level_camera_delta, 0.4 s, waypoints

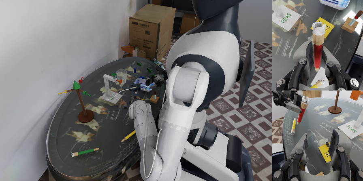R 84 774 861, -83 11 -55, -55 1 84, 44. L 1 785 736, -8 55 83, 100 1 9, 16. Camera 958, 0 69 72, 100 0 0

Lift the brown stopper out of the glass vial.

R545531518502512496501 L508500500495505498484
